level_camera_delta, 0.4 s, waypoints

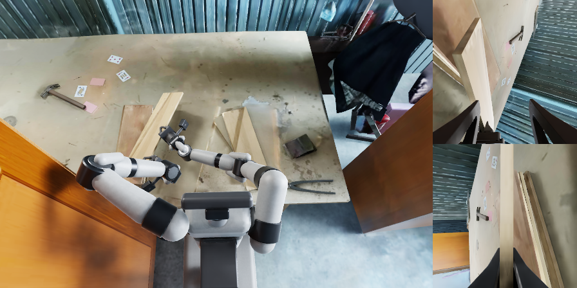R -290 1144 685, -58 36 73, 39 91 -14, 10. L -314 1066 468, -75 39 54, -39 -91 12, 49. Camera 1292, -1 89 46, 100 2 0

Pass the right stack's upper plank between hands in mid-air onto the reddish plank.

R499498499500500500490 L502537504498500499501
